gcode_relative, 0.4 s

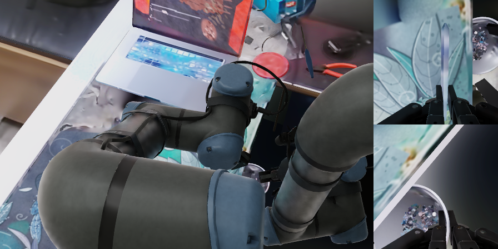R 480 -228 -45, 45 34 -83, 21 -94 -27, 6. L 465 -103 50, 2 2 -100, -55 -83 -2, 9. Camera -106 61 982, 60 -9 -79, -14 -99 0

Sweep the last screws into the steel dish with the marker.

T1 G91 G1 X0.0 Y0.0 Z0.0 A0.0 B0.0 C0.0 S0.0
T2 G91 G1 X25.8 Y65.0 Z29.3 A0.0 B0.0 C0.0 S0.0
